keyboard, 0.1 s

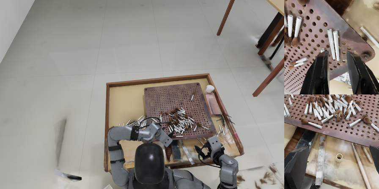R 299 851 277, -33 60 73, 92 1 40, 80. L 78 907 353, 19 96 22, -69 29 -66, 23. Camera 1011, -2 82 57, 100 2 0

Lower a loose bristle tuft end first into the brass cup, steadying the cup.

L> a1 s5 e4 j1
